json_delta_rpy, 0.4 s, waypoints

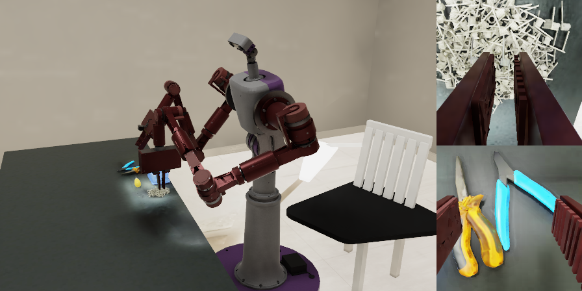R 504 -257 109, 58 4 -82, 7 -100 0, 51. L 466 33 32, 0 0 -100, -99 -11 0, 10. Base. Camera 762 1707 820, -29 -89 -34, -95 31 0

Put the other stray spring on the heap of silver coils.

{"right": {"position": {"x": 0.1, "y": 0.0, "z": 0.0}, "grip": 0.54}, "left": {"position": {"x": -0.2, "y": 18.7, "z": 62.2}, "rotation": {"roll": -9.7, "pitch": -0.9, "yaw": -0.1}, "grip": 0.65}, "base": {"forward": 0.0, "left": 0.0, "turn_left": -0.1}}
